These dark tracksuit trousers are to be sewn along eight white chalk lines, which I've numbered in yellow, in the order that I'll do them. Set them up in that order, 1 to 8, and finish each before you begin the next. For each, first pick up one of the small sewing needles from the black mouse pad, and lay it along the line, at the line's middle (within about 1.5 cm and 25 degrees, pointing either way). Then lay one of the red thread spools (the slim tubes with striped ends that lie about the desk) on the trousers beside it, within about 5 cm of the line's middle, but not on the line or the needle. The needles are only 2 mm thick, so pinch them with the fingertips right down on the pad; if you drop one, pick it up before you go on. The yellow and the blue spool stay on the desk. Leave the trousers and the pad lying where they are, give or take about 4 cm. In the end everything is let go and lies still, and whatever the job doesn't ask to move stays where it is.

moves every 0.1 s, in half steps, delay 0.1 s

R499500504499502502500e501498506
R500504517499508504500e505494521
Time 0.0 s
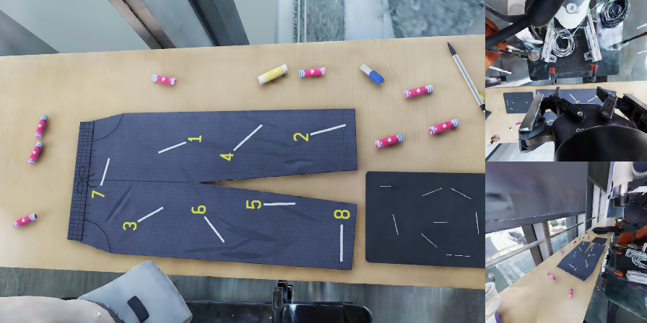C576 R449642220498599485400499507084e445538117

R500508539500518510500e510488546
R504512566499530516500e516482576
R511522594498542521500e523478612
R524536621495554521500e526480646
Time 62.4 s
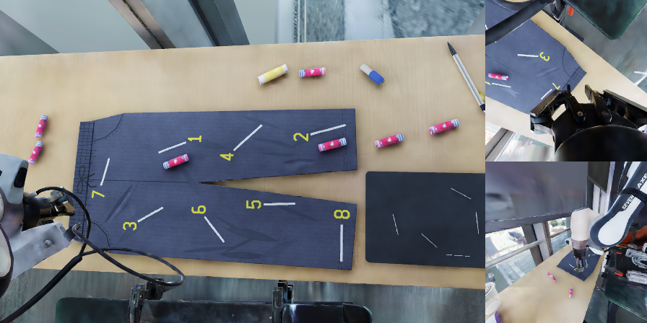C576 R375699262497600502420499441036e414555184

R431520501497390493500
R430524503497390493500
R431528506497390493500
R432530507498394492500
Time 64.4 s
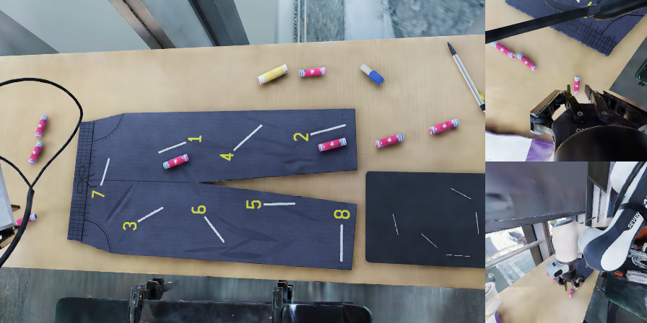C576 R348707262500600500538500407036e409567194

hold
hold
hold
hold
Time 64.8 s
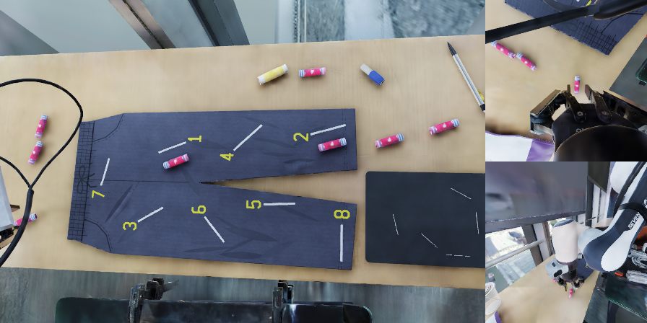C576 R348707262500600500537500407036e409567194

R498512499
R497528498
R495536497
R492540497
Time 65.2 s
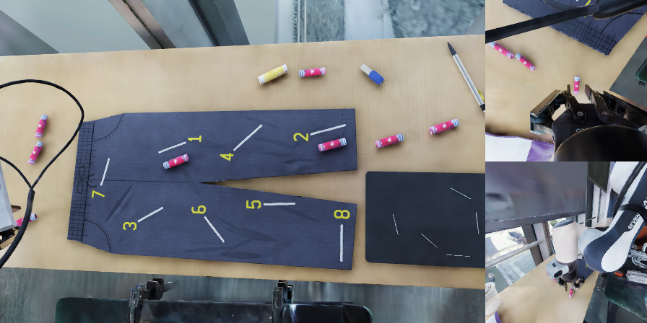C576 R348708261500600499537499407036e409568194

R491532503
R488522507
R489514509
R490508508
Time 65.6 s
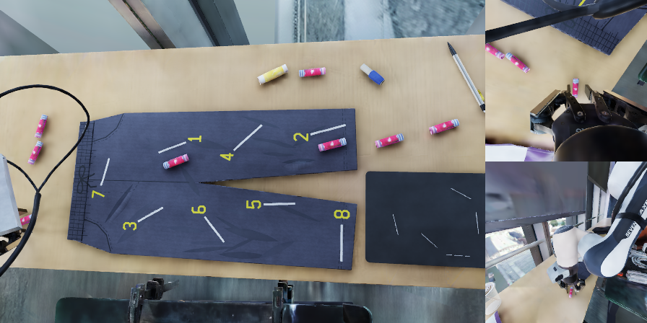C576 R349712260501600498537498407036e408570195

R490506508
R490506508
R491506506503500502464
R492508504503500502464
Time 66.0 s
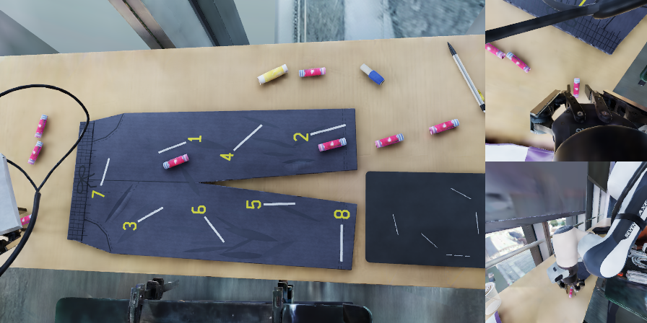C576 R348712261500600499537499407034e408571196

R495506504502500501466
R498504503503500499475
R502504501501500498484
R503504499501500498487
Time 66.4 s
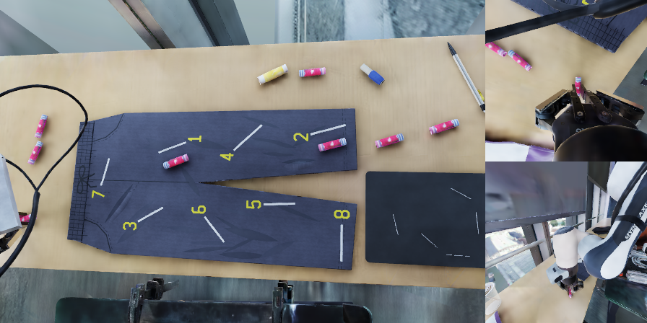C576 R347713261500600500537500407013e407571196

R503494499500500500487
R503482499500500500487
R503466499
R503450499
R504450498
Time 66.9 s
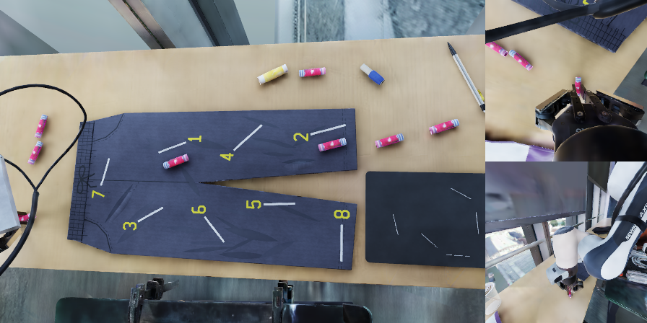C576 R347712262500600500537501407013e407571195

R506456495
R511466488
R513476485
R514480483495500497490
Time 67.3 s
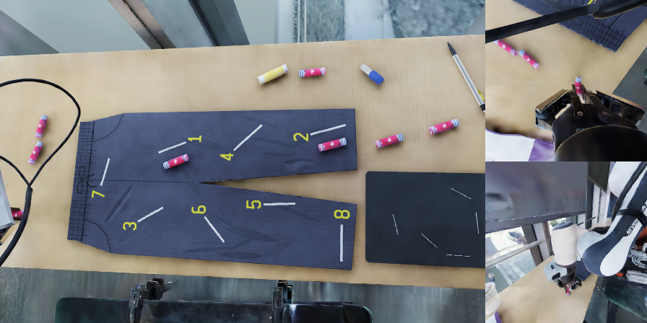C576 R346709263499600502537503407013e408569195

R514480483495500497490
R511480483
R509484487
R505490489
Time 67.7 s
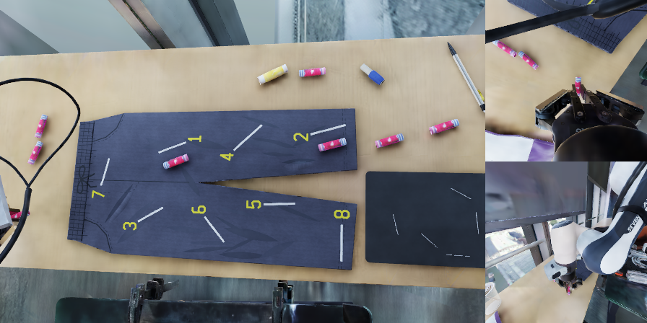C576 R347707262500600501537501407013e408568194

R503496492
R501502496
R498504499
R497504501
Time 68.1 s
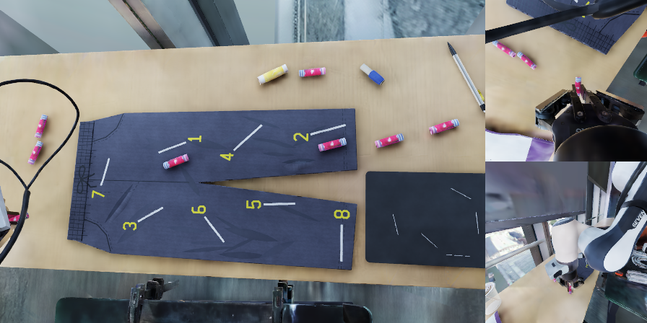C576 R348706261501600500537500407013e409567193

R498502503
R498502503
R498502503
R498502503
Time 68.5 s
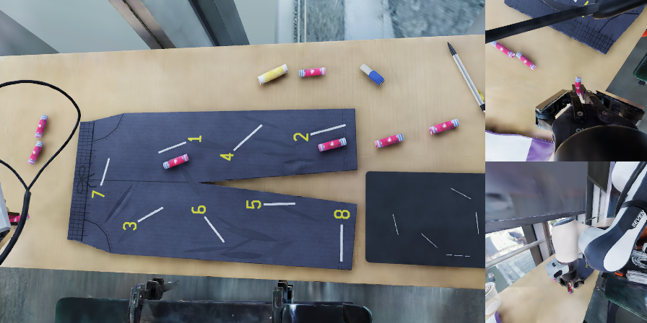C576 R348706261500600500537500407013e409567193

R496502502
R496502502
R498502503
R498502503
R498502503
R509492504
R522480503
R566470499500496500490
R605462495
R654460487500492500490
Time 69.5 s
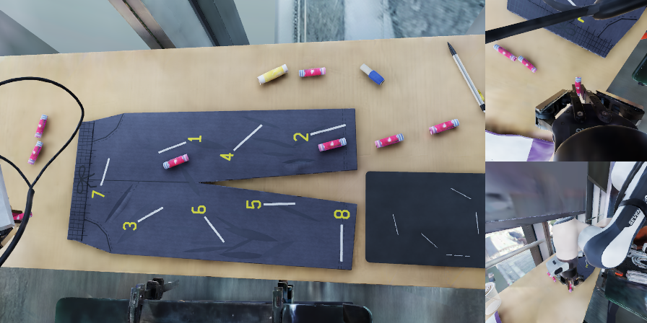C576 R353704262501600499537499407013e413564193

R683462480502490501490
R699470474502490501490
R704478467502490501490
R698490466502488501490
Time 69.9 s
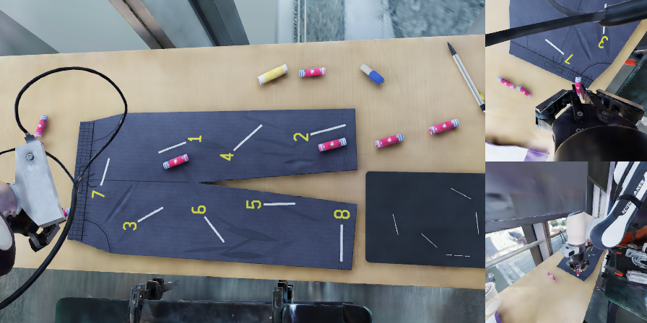C576 R378702263501600499540499408013e423557191

R693498465502488501490
R668510470502490501490
R648518475502490501490
R605522482503492502490
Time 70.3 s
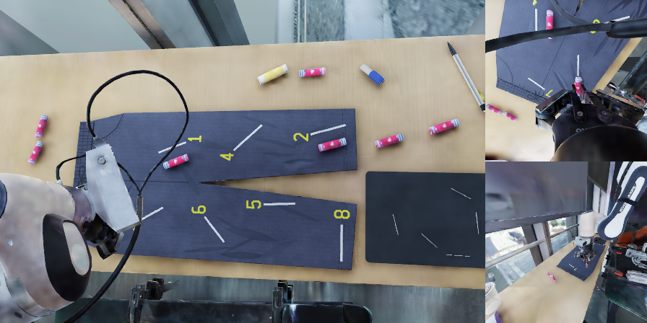C576 R407704259501600498544498410013e434552189

R572526486503494502490
R539526493
R518526495
R504522501
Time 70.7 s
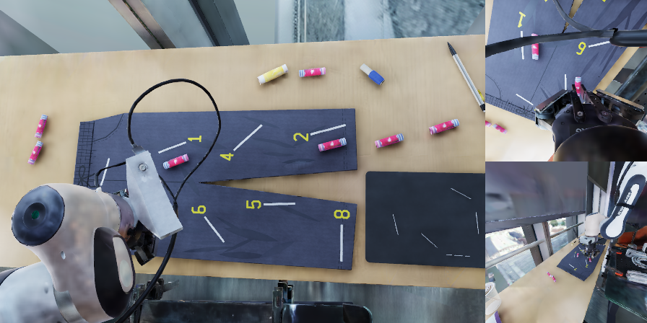C576 R419707257500600499546499411013e439552190

R502516504
R501510506
R503506507
R503504507
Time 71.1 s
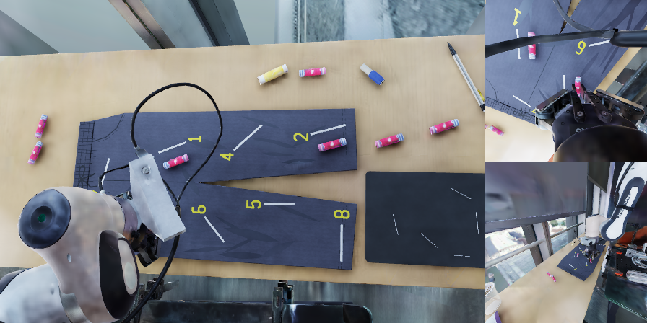C576 R419709256499600499547499411013e439553191

R503504507
R503504507
R502504504
hold
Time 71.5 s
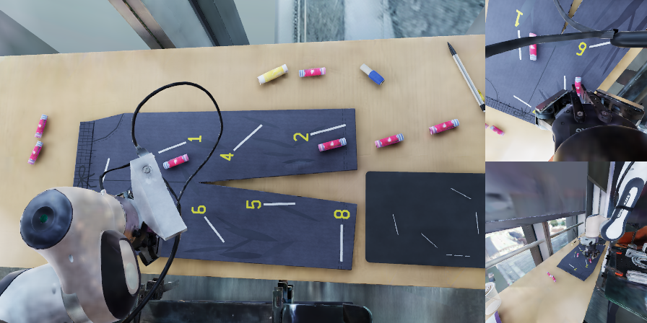C576 R419709257499600500547500412013e439553191

hold
hold
hold
hold
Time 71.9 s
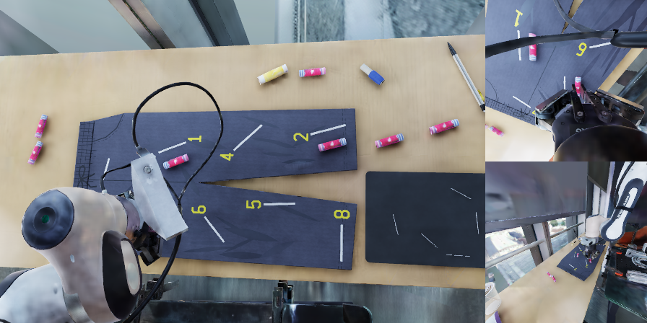C576 R419710257499600500547500412013e438553191

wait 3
R498504503
R498510503
R496510502500500500514
R497508501500502500514
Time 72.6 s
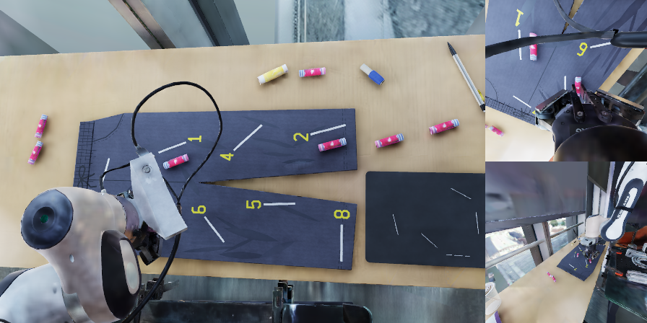C576 R419710257500600500547500412013e438553191

R499492502500502500514
R499476502500502500508
R509462501
R520450499498506499500
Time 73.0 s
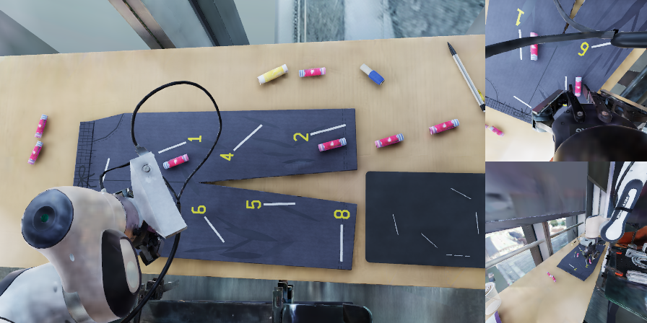C576 R419710258499600500548501412027e438554191

R562442499498514499500
R600436498497522498500
R648440500496530499493
R678446495496536499493
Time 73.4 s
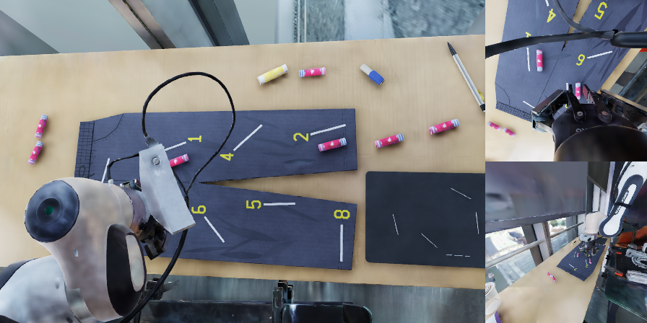C576 R427704262500600502541502409027e441551188

R691456493494538501494
R693464491494540501500
R686472494494540501500
R680478499496540502500
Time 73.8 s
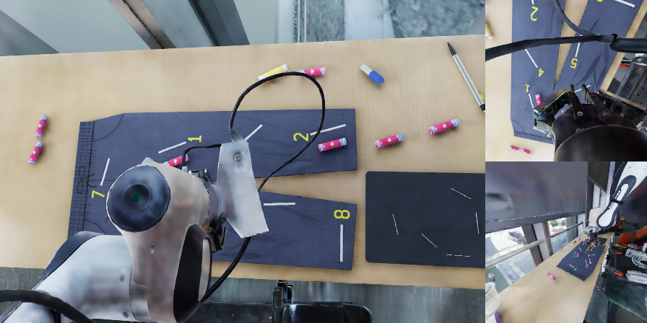C576 R457699264501600502521502402020e450549185

R677484507495540504500
R676490512495540504500
R680500517495540504500
R681508519495540504500
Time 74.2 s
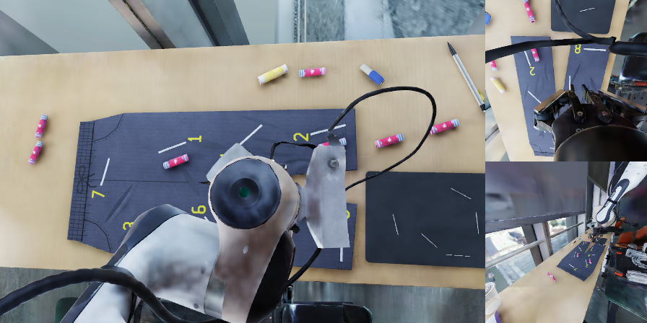C576 R485696265502600502500502400020e458550185

R681516522495540504500
R682522525494540505500
R682526528495538507500
R684530529495540507500
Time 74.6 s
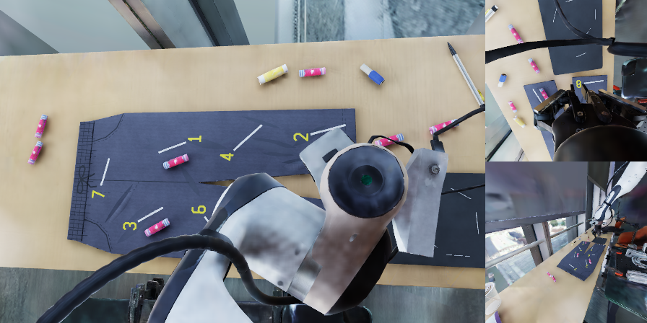C576 R514696267502600502478502402020e467555190

R681536529497538505500
R678540530497538505500
R652546529497536505500
R632550527497532508500
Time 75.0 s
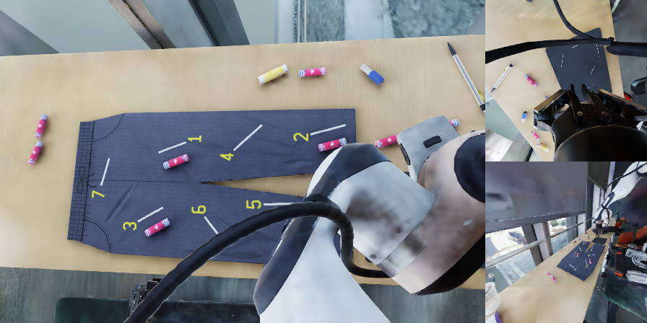C576 R542699270503600501461502408020e477566196

R590552525497526508500
R560552522498518506500
R530538516497512505500
R509522511497510505500
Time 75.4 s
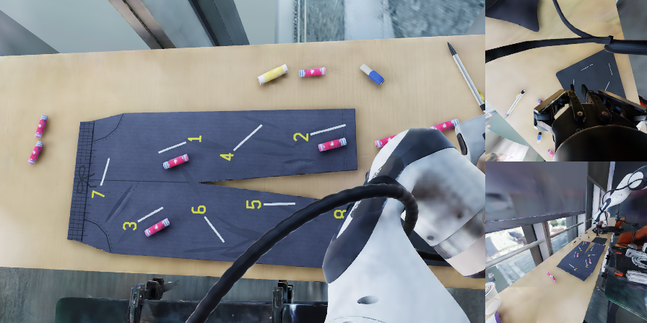C576 R557705272502600501452502413020e485577200

R501508506498508506500
R497500501498506506500
R495498497498506506500
R493500495497506508500
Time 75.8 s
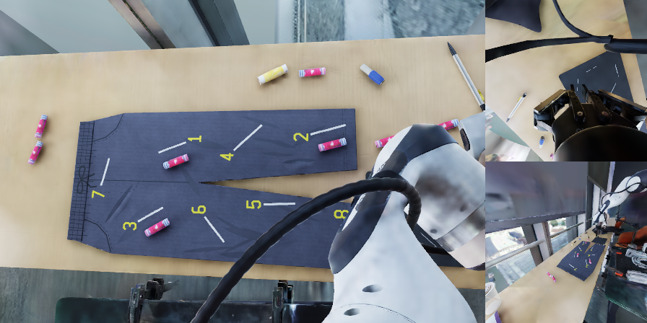C576 R558707274503600501451502413020e486580201

R495502497498506506500
hold
hold
hold
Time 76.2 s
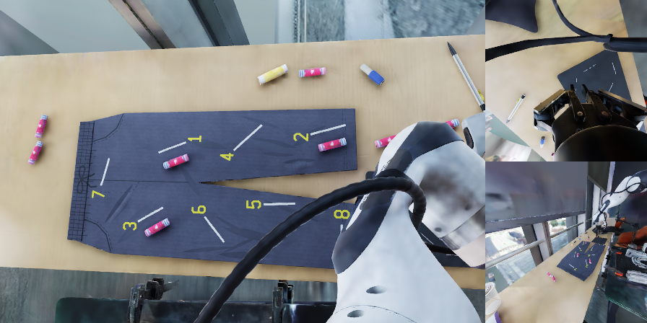C576 R558707273500600500448500414020e486580201

hold
hold
hold
hold
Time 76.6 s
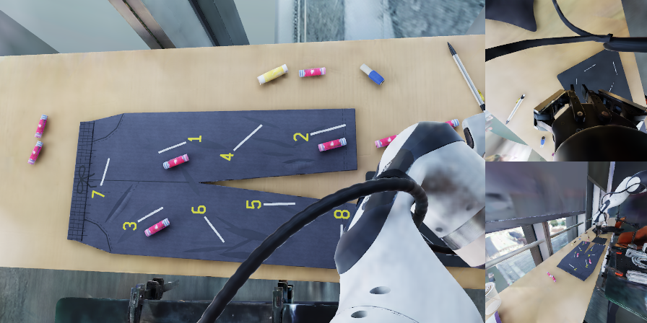C576 R558708273500600500448500415020e487581201

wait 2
R501510498
R501522498
R501530498
R503536502
R504530505
R507524507
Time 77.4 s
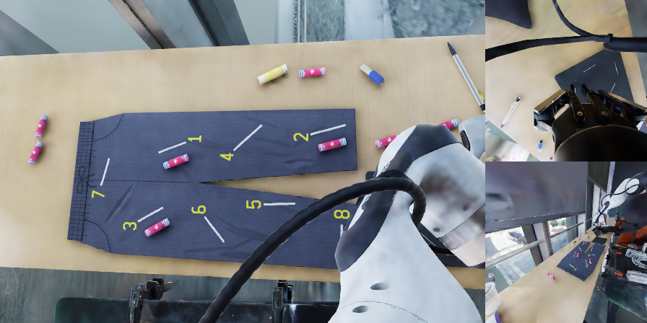C576 R557711272499600499448498415020e487582201

R507516507
R507512507
R507512507
R505512506
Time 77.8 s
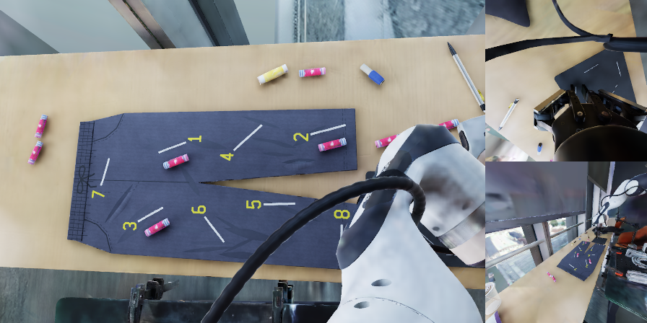C576 R557713273498600498448498415020e488584202

R505512506
R505512506
R505512506502498497480
R504512505502498497480
R503512502501498498482
R499512497500500500491
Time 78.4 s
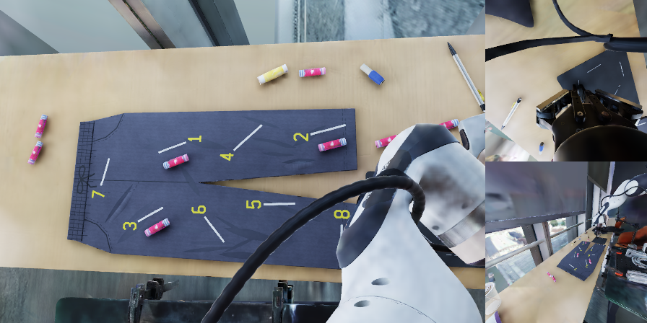C576 R558713274500600500448500414005e488584202

R497498493
R497486493
R497466493
R497448493
R497448493
R497448493
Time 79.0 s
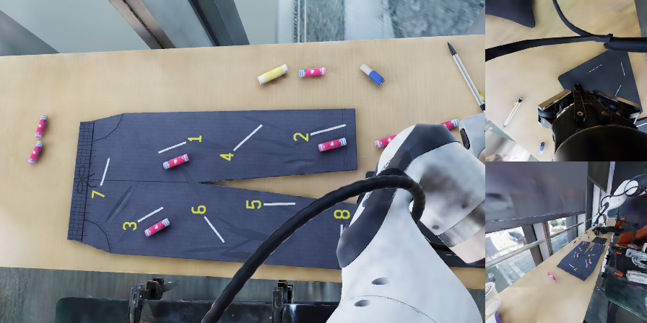C576 R558712274500600500448500414001e488584202

R495454489
R493460488
R492464487
R492464487
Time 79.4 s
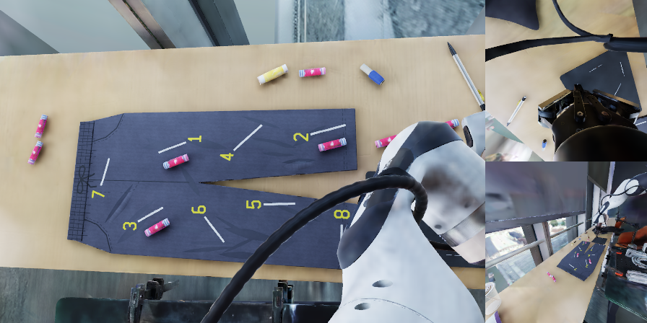C576 R559710275500600501448501415001e488583201

R493468488
R493476488
R493488488
R494498491
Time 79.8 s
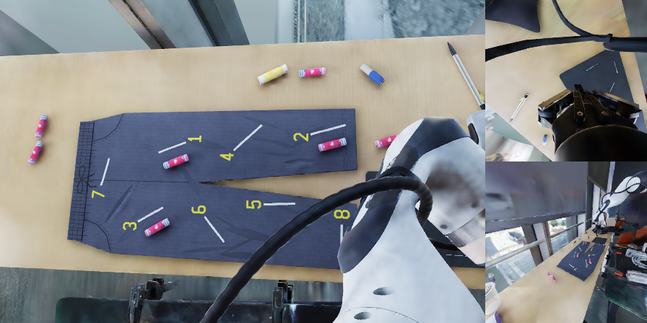C576 R558706274499600500448500415001e487580201

R496504495
R500506500
R503504502
R505502503
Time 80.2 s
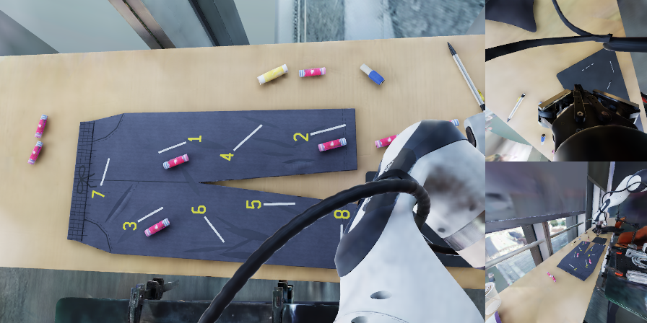C576 R557706273499600499448499415001e487579200

R507502505
R507502505
R507502505
R504502505
R504502505
R504502505
R492492509501506498499
R480482511501512498499
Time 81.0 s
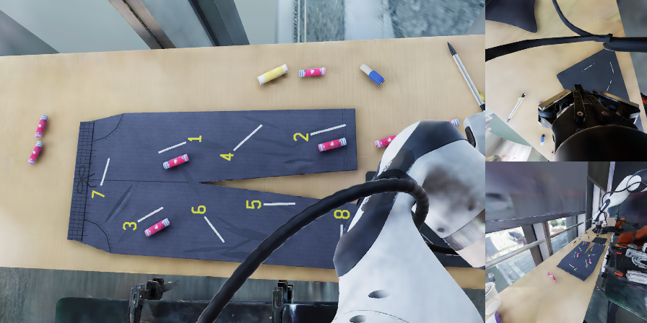C576 R557706273499600499448499415001e486579201

R442472521501534498499
R406462528500554500499
R360460535502578501499
R329462538502594501499
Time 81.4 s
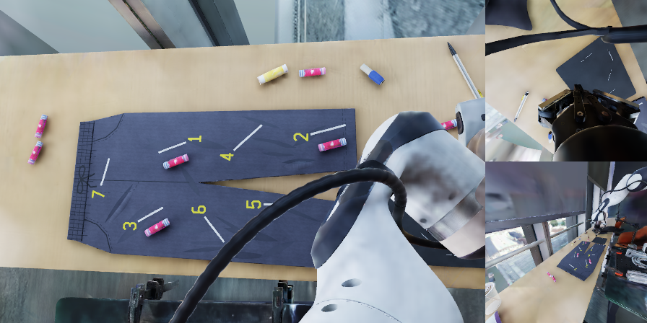C576 R551703277501600499435500424001e481577202

R310470537502604501499
R306476532503608502499
R310484530503610502499
R315490529503612502499
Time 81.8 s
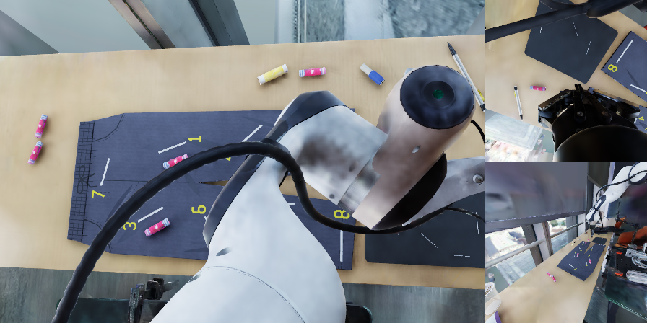C576 R523700286501600499406501465001e466571204

R320496529502612504499
R323500532502612504499
R327508534502612501499
R330516536502610501500
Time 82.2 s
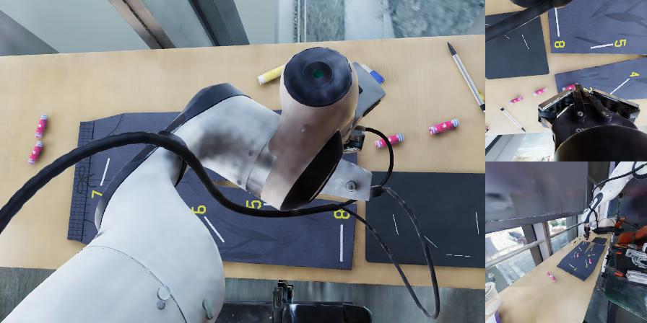C576 R495700293501600499402501519001e450568206

R352526532502596501499
R378536530502584501499
R418544521500564500499
R449548518500548500499
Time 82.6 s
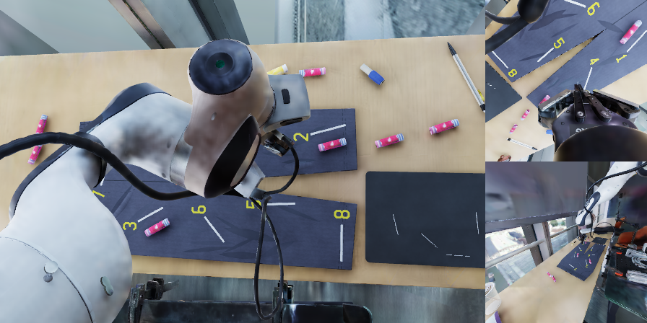C576 R471702298500600500421500561001e438569206

R474544516500532500499
R489538517500520500499
R496526517502512501499
R497518515501508503499
